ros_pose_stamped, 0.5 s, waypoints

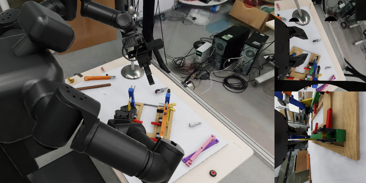R 376 66 66, 62 60 -50, -69 72 1, 21. L 531 104 161, 28 -10 -95, -42 -91 -3, 71. Camera -52 -630 977, 40 59 -70, 83 -56 0
right_pose: {position: {x: 0.3763, y: 0.0655, z: 0.0655}, orientation: {x: -0.320, y: 0.805, z: 0.189, w: 0.462}}
right_gripper: {position: 0.0213}
left_pose: {position: {x: 0.5313, y: 0.1042, z: 0.1611}, orientation: {x: 0.965, y: -0.214, z: 0.149, w: 0.017}}
left_gripper: {position: 0.0711}

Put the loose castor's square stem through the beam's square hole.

left_pose: {position: {x: 0.6066, y: 0.1252, z: 0.0757}, orientation: {x: 0.969, y: -0.106, z: 0.222, w: 0.026}}
left_gripper: {position: 0.0716}
